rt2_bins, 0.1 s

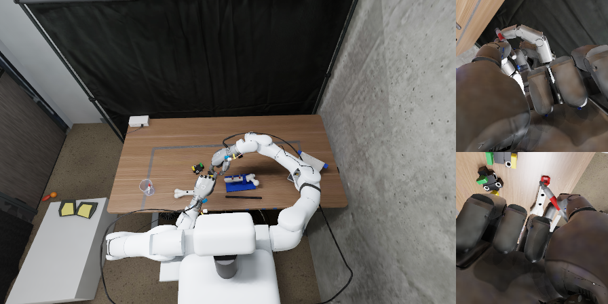R 427 41 208, -28 3 -96, -49 -86 12, 5, tips -55 -157 227, -54 -169 228, -30 -144 134, -9 -147 131, 10 -154 123. L 406 54 229, 79 -20 -58, 58 -9 81, 5, tips -55 160 219, -55 174 221, -30 153 127, -9 155 123, 10 161 115. Camera -190 -2 1392, 54 -2 -84, -5 -100 -1

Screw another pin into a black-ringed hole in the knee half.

0 128 128 128 128 128 128 191 126 131 130 127 127 129 128 128 128 128 128 128 128 128 128 128 128 128 128 128 128 255 128 128 128 128 128 128 128 128 128 128 128 128 128 128 128
